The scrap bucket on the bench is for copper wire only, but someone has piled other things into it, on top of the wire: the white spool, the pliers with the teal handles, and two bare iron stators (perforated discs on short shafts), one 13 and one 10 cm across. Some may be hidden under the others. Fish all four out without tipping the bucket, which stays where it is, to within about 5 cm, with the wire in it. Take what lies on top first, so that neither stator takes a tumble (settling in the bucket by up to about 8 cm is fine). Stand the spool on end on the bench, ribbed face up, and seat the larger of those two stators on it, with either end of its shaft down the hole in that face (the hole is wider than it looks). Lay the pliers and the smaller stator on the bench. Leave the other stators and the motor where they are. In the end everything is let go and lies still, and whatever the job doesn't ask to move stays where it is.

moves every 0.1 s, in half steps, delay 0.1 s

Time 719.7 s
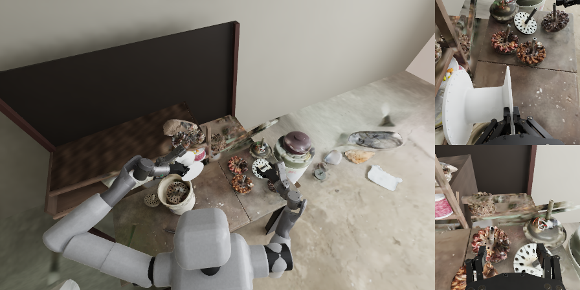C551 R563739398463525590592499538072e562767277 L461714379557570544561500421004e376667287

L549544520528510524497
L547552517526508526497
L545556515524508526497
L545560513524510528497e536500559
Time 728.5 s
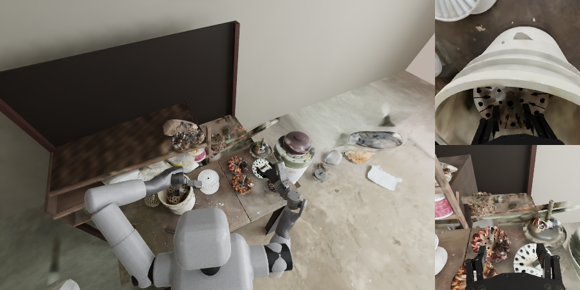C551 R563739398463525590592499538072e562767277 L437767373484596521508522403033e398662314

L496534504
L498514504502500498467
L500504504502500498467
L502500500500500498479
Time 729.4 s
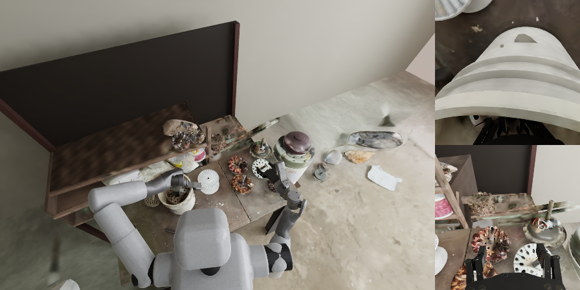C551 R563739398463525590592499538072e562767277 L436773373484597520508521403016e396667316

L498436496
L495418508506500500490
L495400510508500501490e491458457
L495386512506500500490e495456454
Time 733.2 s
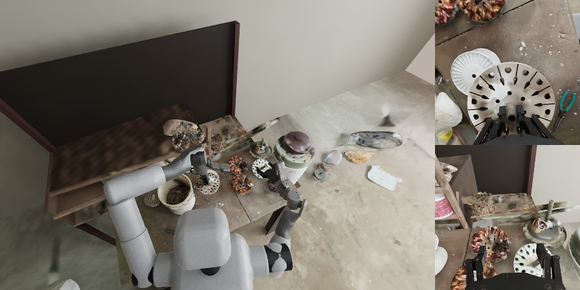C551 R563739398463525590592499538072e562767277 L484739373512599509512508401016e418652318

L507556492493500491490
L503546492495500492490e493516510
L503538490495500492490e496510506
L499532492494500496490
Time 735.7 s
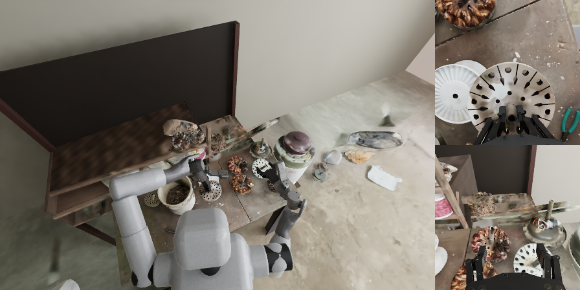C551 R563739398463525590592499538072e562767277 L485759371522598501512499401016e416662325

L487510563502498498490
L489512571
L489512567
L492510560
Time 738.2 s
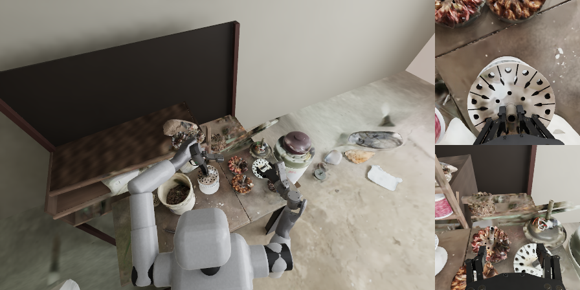C551 R563739398463525590592499538072e562767277 L481764400523597502512499401016e425676334

L500510504
L500516498
L500518498
L500514498
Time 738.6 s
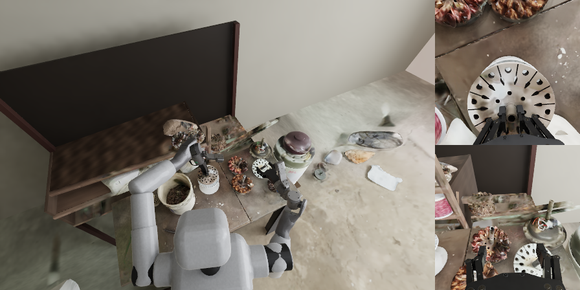C551 R563739398463525590592499538072e562767277 L481765401523597502513499401016e426677334

L500516498
L500516498
L500518498
L500514498
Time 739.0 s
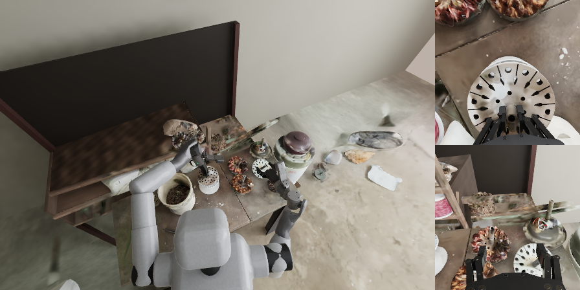C551 R563739398463525590592499538072e562767277 L481768400523597502513499401016e425679334

L500514498e492514501
L502516498e490516503
L504516496
L502512498
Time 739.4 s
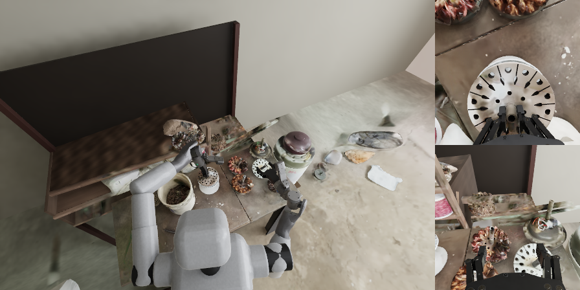C551 R563739398463525590592499538072e562767277 L480770400522597502512499401016e425681335

L500512500
L500514500
L500516500
L500512500
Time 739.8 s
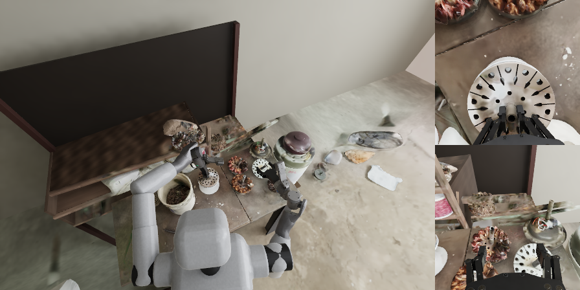C551 R563739398463525590592499538072e562767277 L481773400523597502512499401016e425682335

L500508500
L500508498
L500508498
L498508498
L498508498
L498506498
L498506498
L498506498
L500500500
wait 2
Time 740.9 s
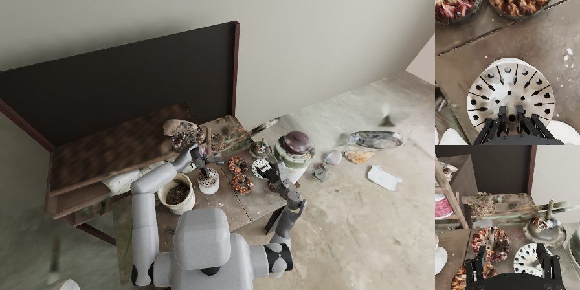C551 R563739398463525590592499538072e562767277 L481773401523597502512499401016e425683335

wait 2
L500500500500500500525
L500500500500500500525
L500502498500500500520
L500502498500500500505
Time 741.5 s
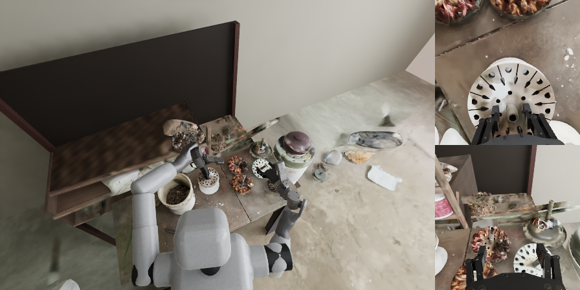C551 R563739398463525590592499538072e562767277 L481773401523597502513499401037e425683335

hold
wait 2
L496480498
L494458500
L487434491500500500507
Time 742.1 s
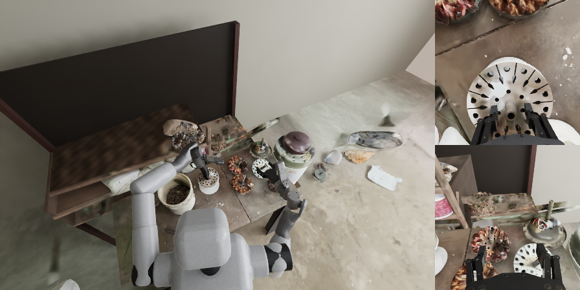C551 R563739398463525590592499538072e562767277 L480771400523597502512499401040e424681335

L480426478500500500507
L471424462502500500522
L464424447502500500519
L469440454500500500520
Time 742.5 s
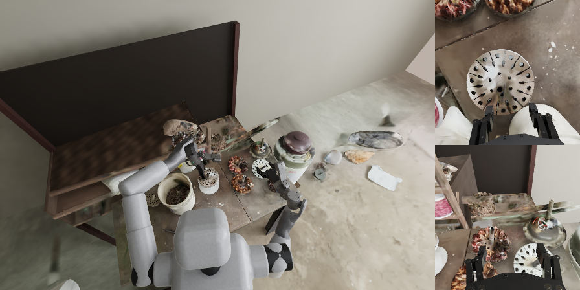C551 R563739398463525590592499538072e562767277 L477758396523597502513499401052e419673331

L478456466500502498510
L491480481500502500506
L496492494
hold
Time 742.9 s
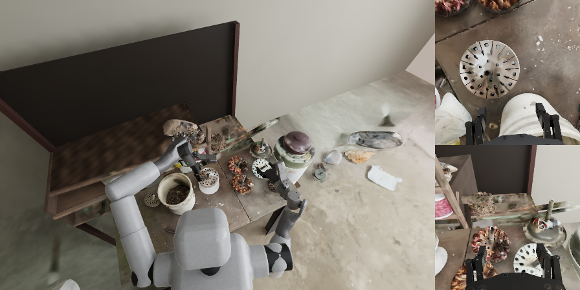C551 R563739398463525590592499538072e562767277 L472749389523597502512499401072e411666325

hold
hold
hold
hold
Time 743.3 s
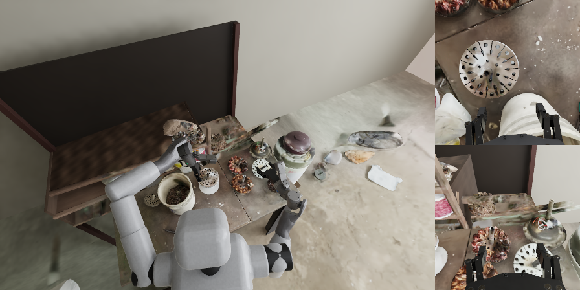C551 R563739398463525590592499538072e562767277 L472749389523597502512499401072e411666325

hold
hold
hold
hold
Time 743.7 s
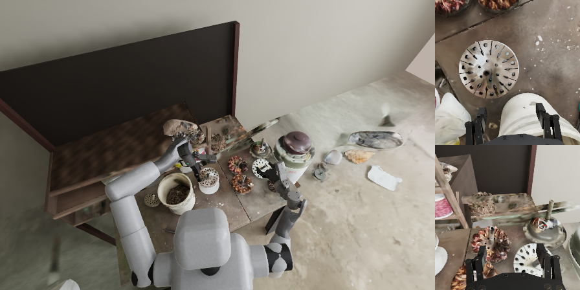C551 R563739398463525590592499538072e562767277 L472749389523597502512499401072e411666325

hold
hold
hold
hold
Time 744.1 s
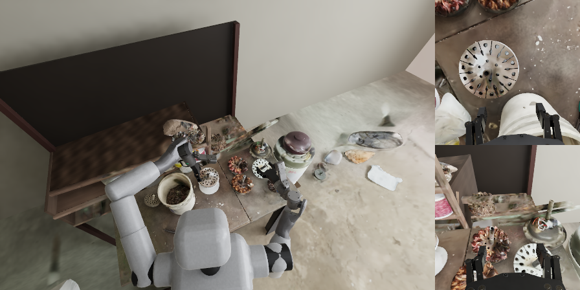C551 R563739398463525590592499538072e562767277 L472749389523597502512499401072e411666325

done
